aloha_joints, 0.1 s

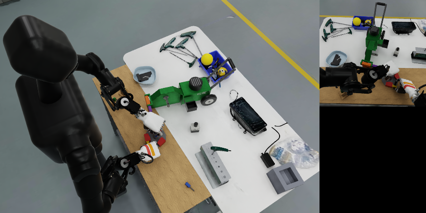R joints -11 -9 43 92 -128 -16 -30, 281 -105 14, 19 74 -65, 97 -25 0, 11, tips -40 132 183, -45 168 202, -47 126 145, -65 132 133, -87 137 128. L joints -48 -3 -1 -71 124 -9 23, 333 -88 56, -11 -25 -96, 61 -78 14, 24, tips 36 108 196, 39 168 208, 41 119 149, 61 124 139, 84 127 136. Camera 92 -569 1270, 24 44 -86, 87 -49 0
[-0.841, -0.049, -0.018, -1.246, 2.159, -0.152, 0.410, 0.24, 0.036, 0.108, 0.196, 0.039, 0.168, 0.208, 0.041, 0.119, 0.149, 0.061, 0.124, 0.139, 0.084, 0.127, 0.136, -0.197, -0.165, 0.759, 1.607, -2.241, -0.272, -0.525, 0.11, -0.040, 0.132, 0.183, -0.045, 0.168, 0.202, -0.047, 0.126, 0.145, -0.065, 0.132, 0.133, -0.087, 0.137, 0.128]

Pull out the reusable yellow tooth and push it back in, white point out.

[-0.841, -0.049, -0.018, -1.246, 2.159, -0.153, 0.409, 0.00, 0.036, 0.108, 0.196, 0.039, 0.168, 0.208, 0.041, 0.119, 0.149, 0.061, 0.124, 0.139, 0.084, 0.127, 0.136, -0.197, -0.161, 0.755, 1.610, -2.249, -0.272, -0.532, 0.27, -0.040, 0.132, 0.183, -0.045, 0.168, 0.202, -0.047, 0.126, 0.145, -0.065, 0.132, 0.133, -0.087, 0.137, 0.128]
